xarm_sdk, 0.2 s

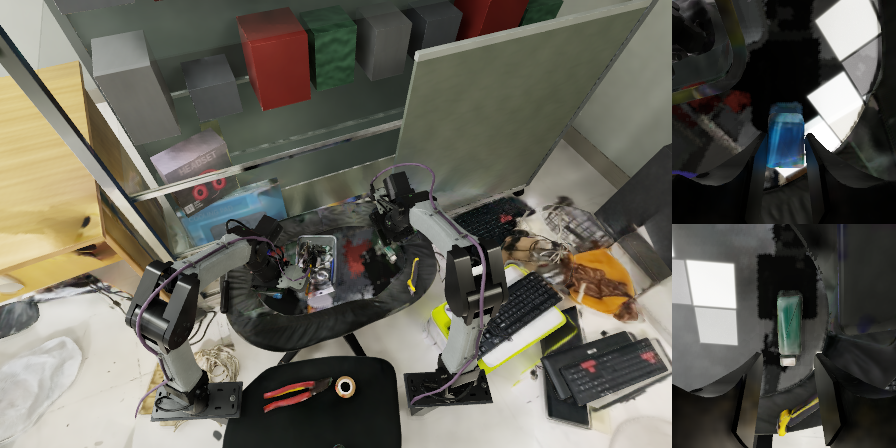R 391 -205 476, 33 15 -93, 41 -91 0, 43. L 275 134 435, -11 -34 -93, -95 31 0, 30. Camera -150 -11 1383, 56 -4 -83, -5 -100 1
right.set_servo_cartesian([391.1, -205.0, 476.2, -179.7, -21.3, 24.1])
right.set_gripper_position(416)
left.set_servo_cartesian([274.9, 133.6, 435.0, 179.9, -21.1, -108.2])
left.set_gripper_position(298)

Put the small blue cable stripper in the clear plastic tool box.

right.set_servo_cartesian([390.2, -205.5, 476.2, -179.4, -21.1, 24.3])
right.set_gripper_position(422)
left.set_servo_cartesian([274.2, 133.2, 447.7, 179.6, -21.4, -108.6])
left.set_gripper_position(0)
